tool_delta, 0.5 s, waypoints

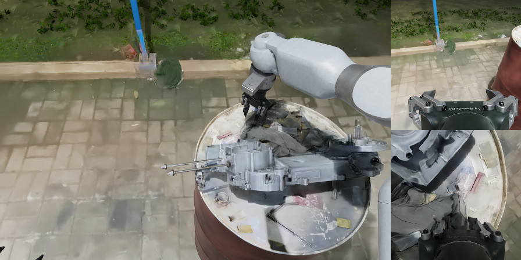R 196 756 596, -1 100 4, -76 -3 64, 37. L -413 695 143, 16 59 79, 98 -2 -19, 102. Camera 834, 0 81 58, 100 0 0

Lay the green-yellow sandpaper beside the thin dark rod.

R633569513502503455500
